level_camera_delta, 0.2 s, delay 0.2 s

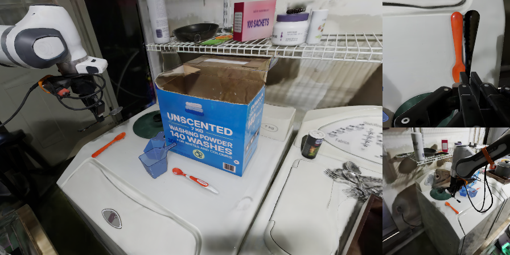R -358 321 584, 1 100 10, -78 -5 63, 5. Camera 453, -4 55 83, 100 8 0

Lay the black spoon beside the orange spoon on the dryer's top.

R460587542499496501495
